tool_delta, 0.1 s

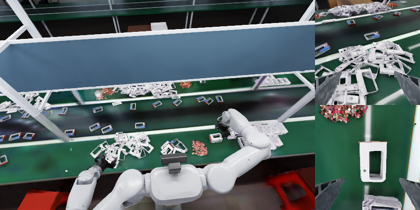R 505 1100 564, 1 100 0, -12 0 99, 81. L -356 1029 352, 26 57 78, 95 0 -32, 83. Camera 1224, -2 78 62, 100 2 0

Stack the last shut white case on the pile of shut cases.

R501502495499500500501
